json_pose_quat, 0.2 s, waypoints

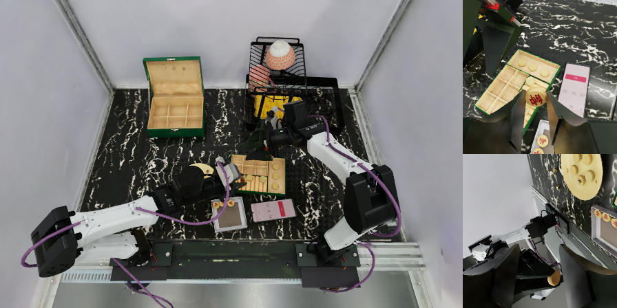R 283 -41 203, 9 90 -43, -18 -41 -89, 49. L 186 -26 201, 43 -88 -20, -90 -41 -12, 24. Camera -163 -6 950, 51 1 -86, 0 -100 -1
{"right": {"position": [0.283, -0.041, 0.203], "rotation": [0.534, -0.840, 0.098, 0.011], "gripper": 0.049}, "left": {"position": [0.186, -0.026, 0.201], "rotation": [0.300, 0.629, -0.450, 0.558], "gripper": 0.024}}

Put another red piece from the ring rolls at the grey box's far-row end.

{"right": {"position": [0.273, -0.063, 0.136], "rotation": [0.282, -0.948, 0.129, -0.069], "gripper": 0.040}, "left": {"position": [0.174, -0.019, 0.114], "rotation": [0.114, 0.687, -0.585, 0.415], "gripper": 0.014}}
